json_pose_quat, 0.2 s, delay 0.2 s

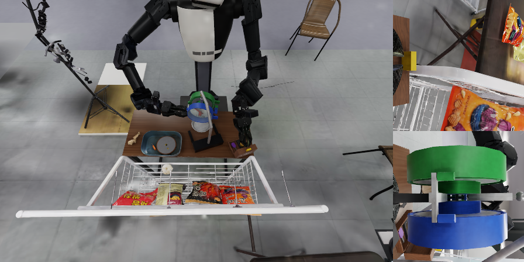R 427 -105 174, 19 98 -5, 98 -19 1, 11. L 636 220 143, 75 23 -62, 30 -96 1, 9. Camera 955 -73 953, -46 1 -89, 3 100 0
{"right": {"position": [0.427, -0.105, 0.174], "rotation": [0.436, -0.558, -0.464, -0.533], "gripper": 0.011}, "left": {"position": [0.636, 0.220, 0.143], "rotation": [0.063, -0.889, -0.136, -0.432], "gripper": 0.009}}

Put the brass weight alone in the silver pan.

{"right": {"position": [0.428, -0.105, 0.174], "gripper": 0.000}, "left": {"position": [0.561, 0.204, 0.117], "rotation": [0.045, -0.899, -0.097, -0.425], "gripper": 0.026}}
